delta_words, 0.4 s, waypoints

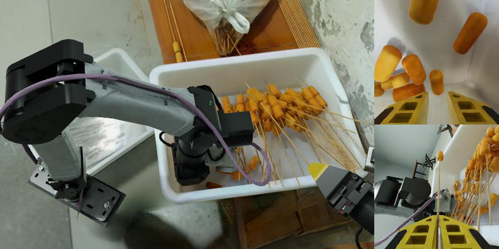R 224 615 205, -67 17 72, 39 91 14, 2. L -3 762 249, -9 99 -9, 15 -7 -99, 20. Camera 802, 0 90 43, 100 0 0

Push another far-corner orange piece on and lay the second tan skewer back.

R up 1 cw 1 close 1 L right 3 down 1 near 3 tipnear 1 tipright 1 open 1
